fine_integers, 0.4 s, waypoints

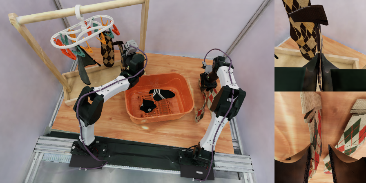R 440 -393 52, 17 4 -98, 15 -99 -1, 33. L 495 159 271, 83 56 -2, 56 -83 -6, 5. Camera -118 36 944, 49 2 -87, 8 -100 2
43991,-39297,5237,-30969,-2302,-2731,3315,49541,15879,27123,-18948,-5208,-18308,480

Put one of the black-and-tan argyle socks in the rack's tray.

42867,-38116,4985,-29885,-1893,-1956,3416,49449,16160,27993,-18797,-5693,-18493,0
